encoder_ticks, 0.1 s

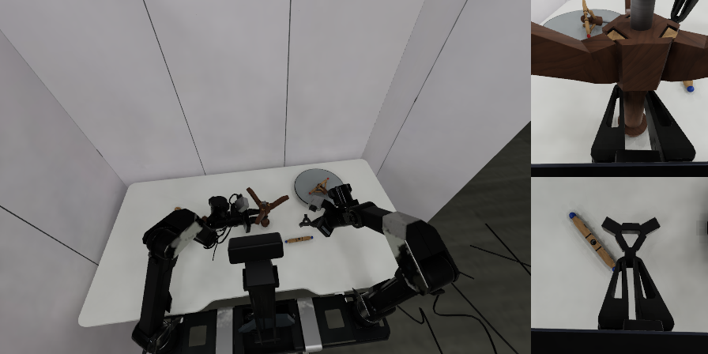R joints 14 89 -49 20 23 -34, 270 -210 80, 35 49 -80, 80 -60 -1, 10. L joints -34 126 -48 -63 -47 12, 334 -29 73, 14 -97 -18, -99 -15 0, 22. Camera -122 -13 809, 66 -4 -75, -10 -99 -3
2202,3062,1496,2275,2311,1660,10,1662,3477,1498,1335,1515,2189,22

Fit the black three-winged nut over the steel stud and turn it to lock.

2258,3051,1423,2335,2277,1704,0,1671,3481,1476,1353,1485,2198,1
